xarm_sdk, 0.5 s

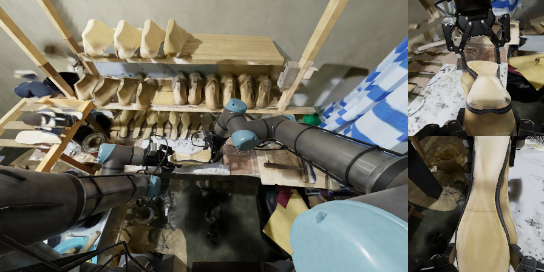R 482 56 74, -20 35 -92, 93 35 -7, 73. L 449 193 86, 20 -79 -58, -97 -23 -2, 59. Camera 138 48 752, 56 4 -82, 4 -100 -2
right.set_servo_cartesian([481.8, 55.8, 73.9, -175.4, -23.2, 108.6])
right.set_gripper_position(711)
left.set_servo_cartesian([448.5, 192.6, 86.4, -177.7, -54.3, -78.5])
left.set_gripper_position(569)

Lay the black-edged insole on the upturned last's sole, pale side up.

right.set_servo_cartesian([482.2, 69.1, 72.7, -175.5, -24.8, 110.4])
right.set_gripper_position(319)
left.set_servo_cartesian([448.4, 192.7, 86.5, -177.7, -54.2, -78.5])
left.set_gripper_position(177)
